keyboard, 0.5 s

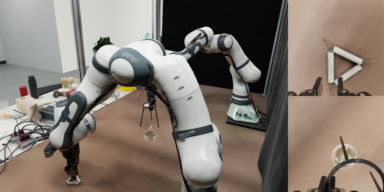R 40 525 1169, 1 100 0, -21 0 98, 8. L -317 701 822, 1 100 1, 0 -1 100, 25. Camera 757, 0 36 93, 100 0 0

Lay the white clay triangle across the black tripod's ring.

R> d1 f59 x8 L> a2 f24 x1
